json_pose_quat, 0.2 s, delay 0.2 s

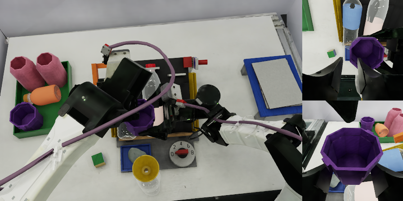R 290 55 177, 0 100 2, 100 0 -1, 76. L 291 102 264, 58 0 -82, 0 -100 -1, 33. Camera 5 46 888, 43 -3 -90, -10 -99 -2
{"right": {"position": [0.290, 0.055, 0.177], "rotation": [0.506, -0.498, -0.495, -0.501], "gripper": 0.076}, "left": {"position": [0.291, 0.102, 0.264], "rotation": [0.002, -0.953, 0.003, -0.304], "gripper": 0.033}}

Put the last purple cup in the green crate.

{"right": {"rotation": [0.507, -0.497, -0.495, -0.501], "gripper": 0.035}, "left": {"position": [0.293, 0.102, 0.251], "rotation": [0.014, -0.955, 0.006, -0.295], "gripper": 0.032}}
